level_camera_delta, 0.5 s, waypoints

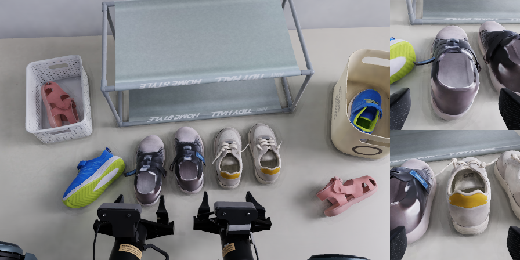R 71 782 197, -6 48 87, 100 10 1, 92. L -121 765 185, 7 52 85, 100 -7 -3, 87. Camera 855, 0 90 43, 100 0 0

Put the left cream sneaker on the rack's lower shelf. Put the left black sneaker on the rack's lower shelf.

R510508522502505488501 L505523501503495509501
